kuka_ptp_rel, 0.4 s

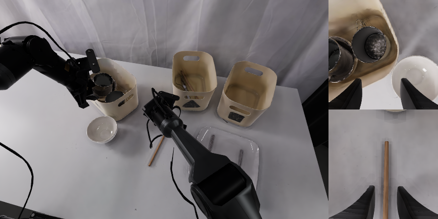R joints 36 139 -119 -18 64 61, 429 21 40, 35 -8 -93, -20 -98 1, 24. L joints -2 95 -84 -12 63 62, 399 265 214, 35 -14 -93, -80 -56 -22, 42. Camera 83 -45 641, 56 13 -82, 22 -98 0

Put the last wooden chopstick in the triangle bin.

R: PTP_REL {A1 -0.27, A2 1.62, A3 1.70, A4 -0.57, A5 -3.23, A6 0.98}
L: GRIP(42.1)
